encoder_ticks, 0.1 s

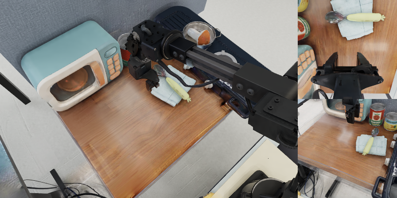R joints 5 25 -6 0 71 -89, 382 30 103, 0 -1 -100, -100 -5 0, 43. Camera 154 198 545, 36 -29 -89, -61 -79 1
2103,2332,1975,2053,2861,1032,43

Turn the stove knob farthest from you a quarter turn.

done
